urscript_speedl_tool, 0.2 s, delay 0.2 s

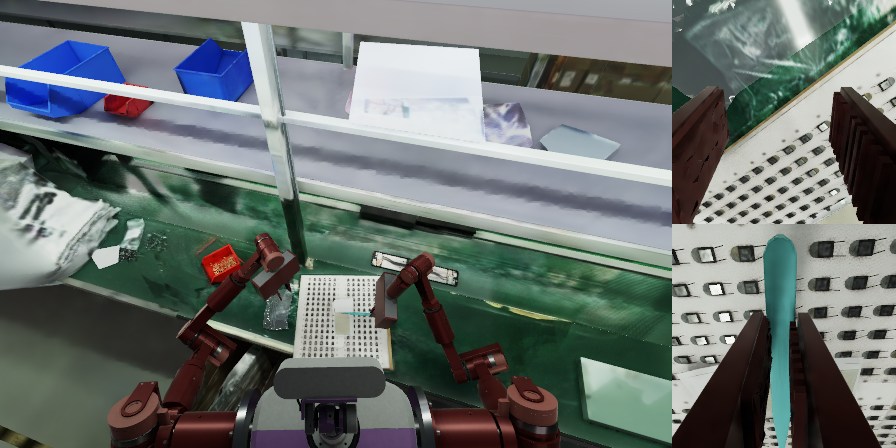R 107 1136 487, -27 96 3, -8 1 -100, 6. L -213 1097 552, 6 100 -6, 67 0 74, 38. Camera 1217, -2 79 62, 100 2 0

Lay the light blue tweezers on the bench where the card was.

speedl(in_tool([0.279, 0.003, -0.057, 0.01, -0.05, -0.02]), a=5) # right
rq_move(255) # right
speedl(in_tool([0.177, -0.080, -0.010, 0.07, 0.04, 1.39]), a=5) # left
rq_move(151) # left
